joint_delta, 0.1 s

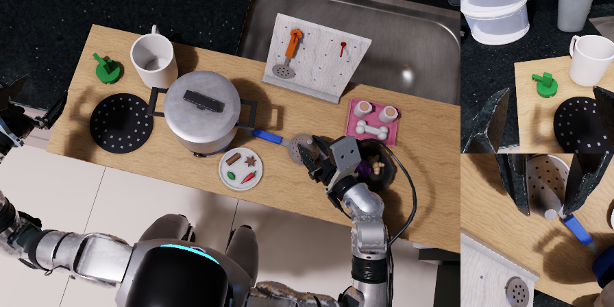R joints -17 -69 -1 -17 63 40 31, 325 -142 62, 64 69 -35, -73 68 1, 32. L joints 7 67 74 -16 -52 78 -43, 245 348 195, 96 -12 -27, -12 -99 2, 78. Camera 66 -52 848, 24 7 -97, 29 -96 0

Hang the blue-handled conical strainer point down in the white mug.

R452472483498548557489468 L439512415584454477451499
